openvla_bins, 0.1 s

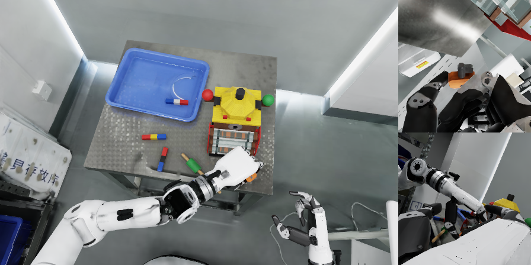R 206 175 617, -83 -55 -4, 56 -83 -5, 60, tips -5 91 216, -4 170 207, -15 117 145, -33 120 143, -51 125 142. L 149 121 729, 67 52 53, 70 -68 -22, 30, tips 86 96 177, 87 157 181, 74 120 126, 90 120 117, 107 125 111. Camera 799, 0 -41 -91

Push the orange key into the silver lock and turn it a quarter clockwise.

117 121 135 114 113 136 96 128 133 127 128 125 127 128 128 128 128 128 128 128 128 128 118 122 123 145 141 130 0 128 128 128 128 128 128 128 128 128 128 128 128 128 128 128
